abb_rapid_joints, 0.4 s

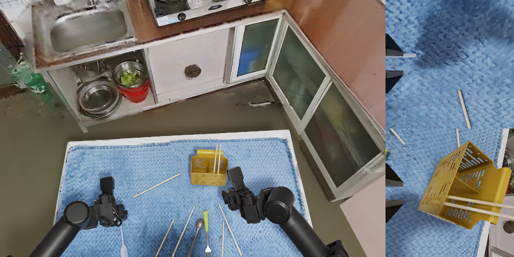R joints -27 -37 32 -113 -90 67 -50, 440 -105 138, 49 27 -83, 42 -91 -5, 17. L joints -12 62 -26 -106 130 48 70, 345 318 74, 10 -1 -99, 24 -97 3, 20. Camera 67 10 1285, 50 2 -87, 3 -100 -1
T_ROB_R: MoveAbsJ [-26.9,-36.5,32.4,-113.5,-89.6,66.7,-49.5], vmax, fine, tool0;
T_ROB_R: g_MoveTo 17.5;
T_ROB_L: MoveAbsJ [-11.9,62.0,-26.3,-105.5,130.2,47.6,70.5], vmax, fine, tool0;
T_ROB_L: g_MoveTo 19.6;

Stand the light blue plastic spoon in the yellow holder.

T_ROB_R: MoveAbsJ [-32.9,-30.3,37.8,-99.9,-110.5,74.3,-71.6], vmax, fine, tool0;
T_ROB_R: g_MoveTo 18.3;
T_ROB_L: MoveAbsJ [-12.6,63.9,-28.7,-105.8,131.1,46.0,70.1], vmax, fine, tool0;
T_ROB_L: g_MoveTo 20.0;
